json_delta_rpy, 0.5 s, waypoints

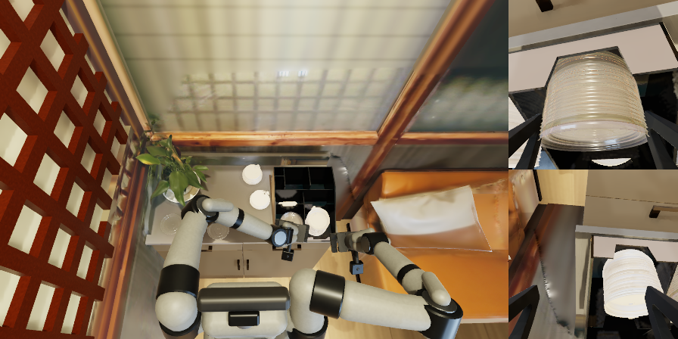R 270 -368 129, 34 3 -94, -10 99 0, 89. L 342 -180 70, 48 -11 -87, 20 98 -1, 85. Camera -88 -6 1237, 52 -2 -85, -1 -100 2

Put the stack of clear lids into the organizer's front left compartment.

{"right": {"position": {"x": 0.0, "y": 0.0, "z": -0.1}, "rotation": {"roll": 0.0, "pitch": 0.1, "yaw": 0.0}, "grip": 1.00}, "left": {"position": {"x": 0.2, "y": -0.3, "z": -0.1}, "rotation": {"roll": -0.1, "pitch": 0.0, "yaw": 0.0}, "grip": 1.00}}
